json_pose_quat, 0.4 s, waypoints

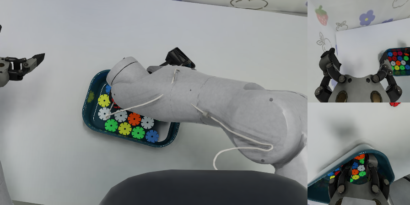R 389 13 32, 10 -26 -96, -70 -70 12, 31. L 458 347 219, 79 -21 -57, -27 -96 -2, 121. Camera 187 30 1020, 19 1 -98, 5 -100 0
{"right": {"position": [0.389, 0.013, 0.032], "rotation": [0.104, 0.918, -0.372, 0.095], "gripper": 0.031}, "left": {"position": [0.458, 0.347, 0.219], "rotation": [0.054, 0.878, -0.126, 0.458], "gripper": 0.121}}

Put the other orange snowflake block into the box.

{"right": {"position": [0.390, 0.012, 0.022], "rotation": [0.102, 0.915, -0.377, 0.097], "gripper": 0.019}}
